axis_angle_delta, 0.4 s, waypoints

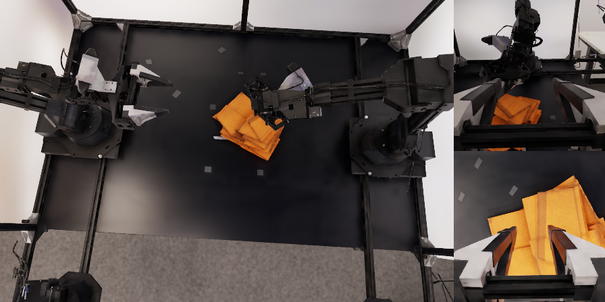R 81 -87 123, 39 -14 -91, -77 -60 -24, 35. L -3 173 314, -3 -100 1, -100 3 0, 60. Camera -283 21 928, 26 1 -97, 6 -100 1

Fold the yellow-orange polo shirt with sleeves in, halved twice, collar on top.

right position: 0.6 0.1 -5.6; rotation: -0.38 0.92 0.11 9.0; gripper: 3.4
left position: 0.0 0.0 0.0
